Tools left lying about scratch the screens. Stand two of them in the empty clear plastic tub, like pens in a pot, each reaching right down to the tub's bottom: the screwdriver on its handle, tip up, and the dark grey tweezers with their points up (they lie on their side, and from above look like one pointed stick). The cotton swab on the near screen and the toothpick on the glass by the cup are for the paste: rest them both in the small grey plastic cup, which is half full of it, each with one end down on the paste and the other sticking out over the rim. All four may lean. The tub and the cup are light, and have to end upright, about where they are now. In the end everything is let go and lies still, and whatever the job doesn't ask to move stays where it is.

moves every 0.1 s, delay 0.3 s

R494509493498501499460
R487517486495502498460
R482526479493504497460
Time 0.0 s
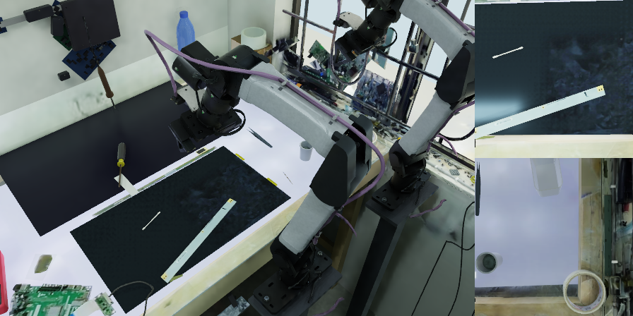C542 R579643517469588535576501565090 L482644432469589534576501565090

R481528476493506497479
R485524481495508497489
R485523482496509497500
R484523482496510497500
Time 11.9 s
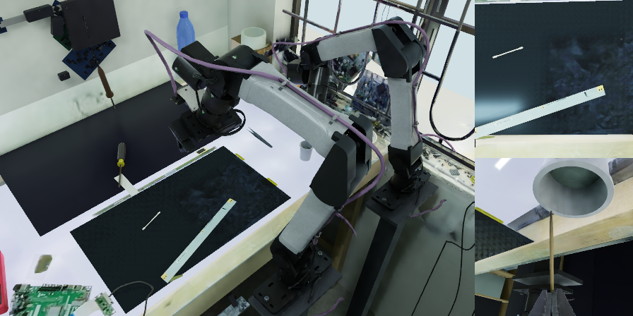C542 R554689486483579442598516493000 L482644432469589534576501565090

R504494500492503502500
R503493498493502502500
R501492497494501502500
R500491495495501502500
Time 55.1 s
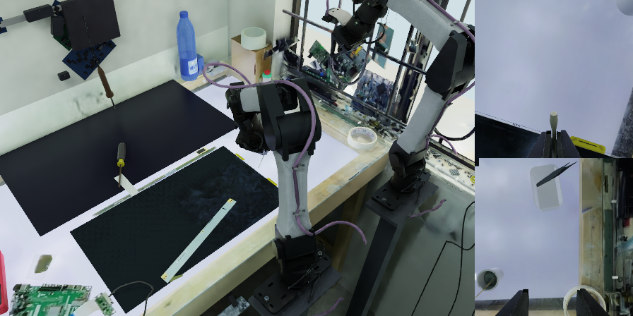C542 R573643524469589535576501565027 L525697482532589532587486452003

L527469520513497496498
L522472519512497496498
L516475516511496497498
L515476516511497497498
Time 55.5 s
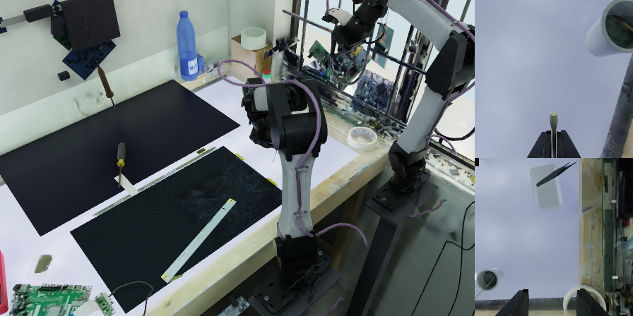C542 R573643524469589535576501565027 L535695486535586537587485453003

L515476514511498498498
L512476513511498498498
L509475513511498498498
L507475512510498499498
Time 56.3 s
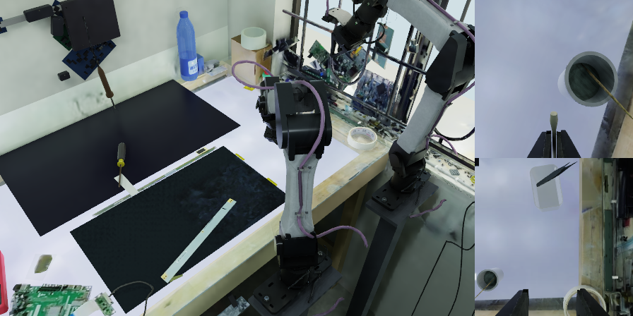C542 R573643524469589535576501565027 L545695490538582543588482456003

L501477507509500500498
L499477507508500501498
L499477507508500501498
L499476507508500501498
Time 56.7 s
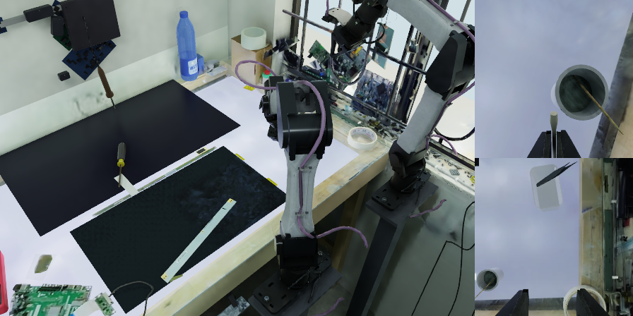C542 R573643524469589535576501565027 L547695491539581544588482456003

L499476507508500501498
L499476507508500501498
L499476507508500501498
L499476507508500501498
L499478506508500501498
L499484506506500501498
L499492504503500500498
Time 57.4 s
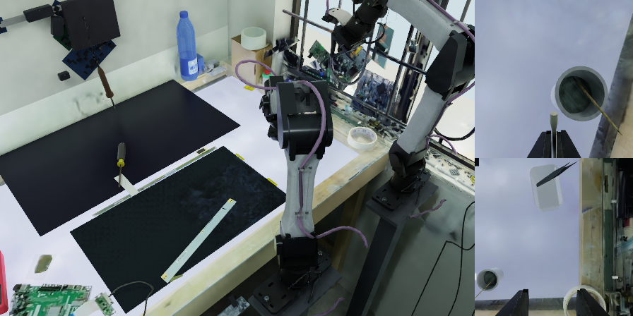C542 R573643524469589535576501565027 L547694492539580545588483456003

L499498502
L499499502
L499499502
L499499502
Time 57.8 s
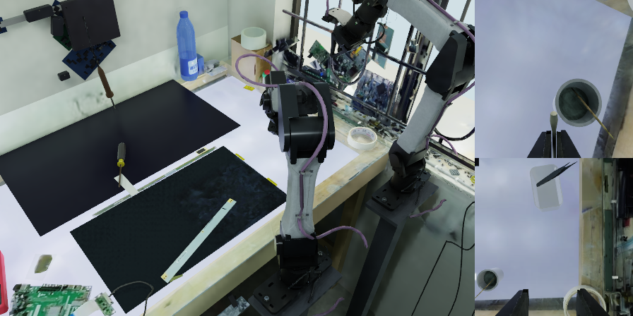C542 R573643524469589535576501565027 L547689493538578549588485455003

L499499502
L500499502
L500499502
L500499502
L499499502
L499499502
L500499502
L500499502
L500499502
L501499504
L503498506
L505498508501500500498
L506499508
L506502508
L505503509500499500498
L504504509
L505504509
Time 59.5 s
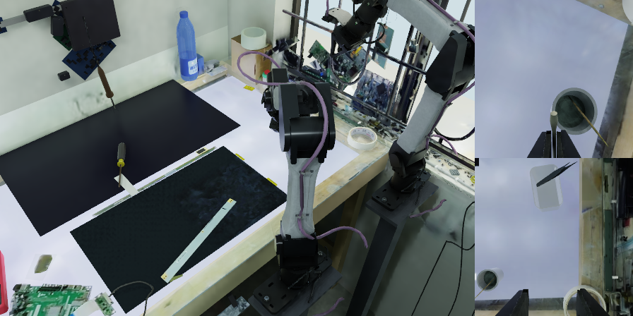C542 R573643524469589535576501565027 L548687494539577551588486454003

L505503510500499500498
L504503510
L503503510
L504503510501499500498
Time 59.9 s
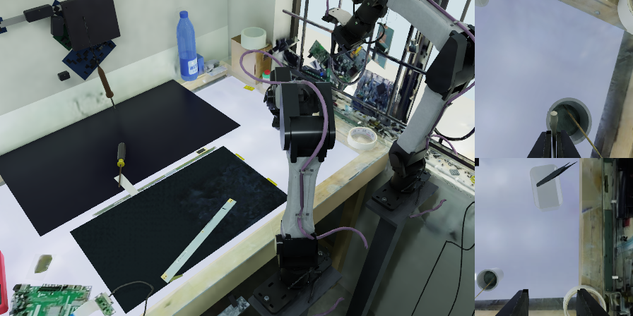C542 R573643524469589535576501565027 L550687496540576551588485454003

L504503509
L504503509
L504503510
L504503510
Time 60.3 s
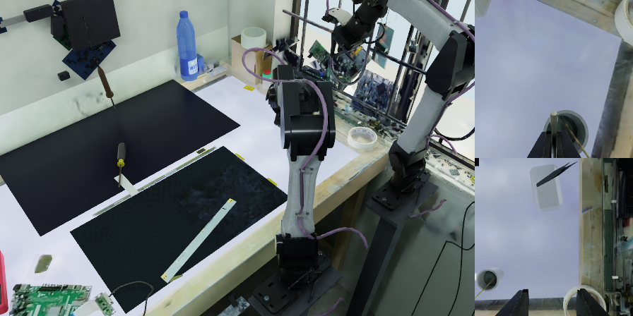C542 R573643524469589535576501565027 L552686498540575552588485454003

L504503510500498501498
L504504509
L503504509500498501498
L503504510
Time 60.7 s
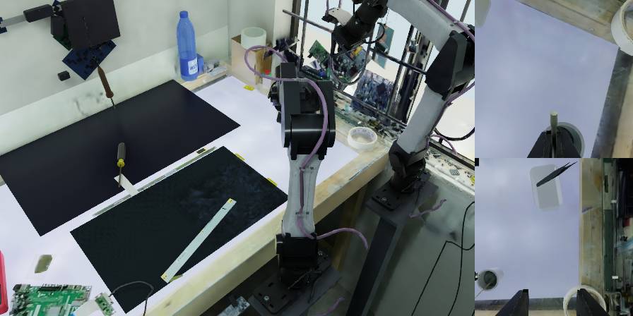C542 R573643524469589535576501565027 L554685499541574553587485454003

L504504510501498500498
L504505510
L504508508
L504511506
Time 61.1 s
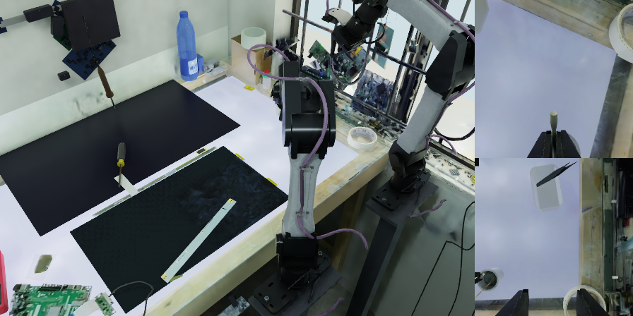C542 R573643524469589535576501565027 L556684501541574553588484454003

L504513505
L502513504
L501516502498499502498
L500519500497498502498
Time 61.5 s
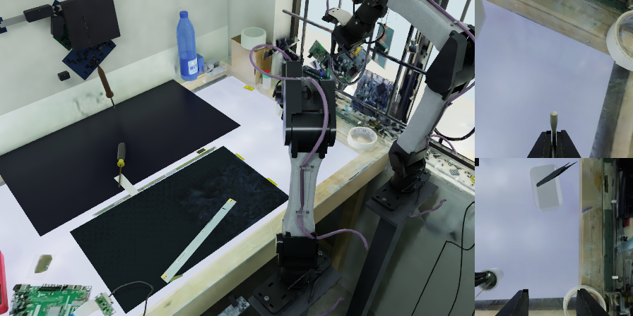C542 R573643524469589535576501565027 L558684502542573554588484454003

L500521499497498502498
L500522498497499501498
L499524497497499501498
L499524497497499501498
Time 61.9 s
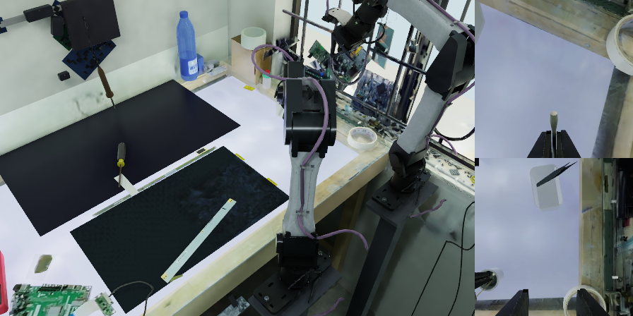C542 R573643524469589535576501565027 L559685503541572555588485454003

L498524497497499501498
L497523497497499502498
L497522497497499502498
L496523496497499502498
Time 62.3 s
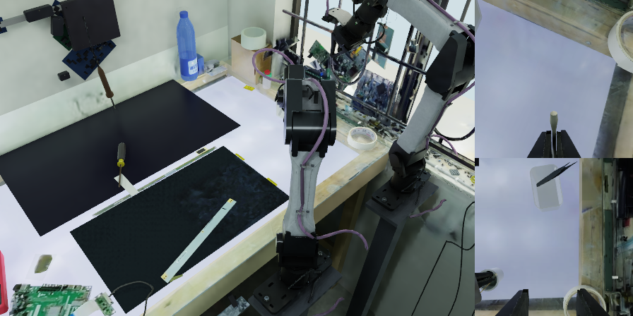C542 R573643524469589535576501565027 L559687503541572555588485454003

L495524496498499502498
L494524496498499502498
L494524496497499501498
L494523497
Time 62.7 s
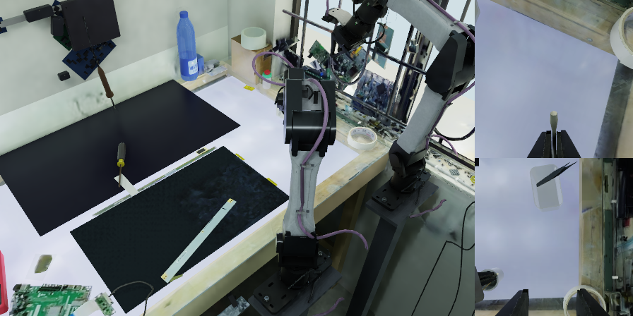C542 R573643524469589535576501565027 L559689502541572555588485455003

L495521497
L496522496
L495522495
L496522496
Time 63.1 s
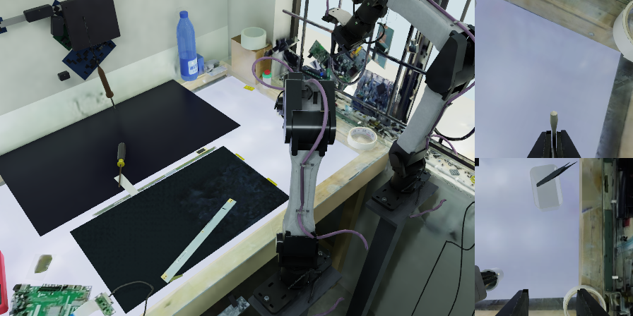C542 R573643524469589535576501565027 L559692502541573555588484455003

L496521496
L496520497
L496519497
L496520497
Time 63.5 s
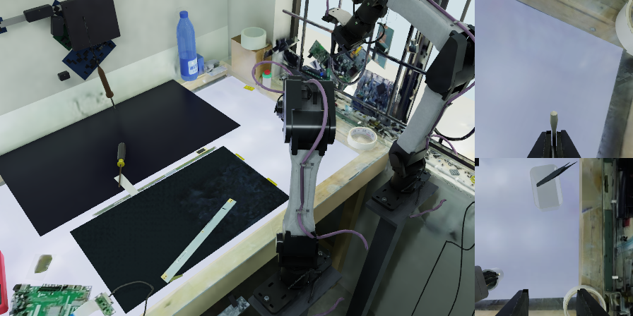C542 R573643524469589535576501565027 L559695501541573555588484455003

L495520497
L495519496
L496517496
L496516496
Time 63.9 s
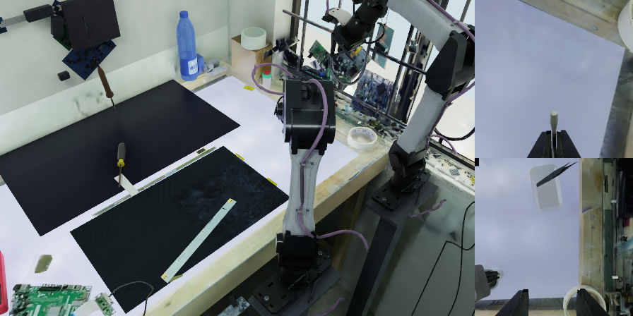C542 R573643524469589535576501565027 L559696501541572555588485455003

L496516496
L496516496
L496516496
L496516495
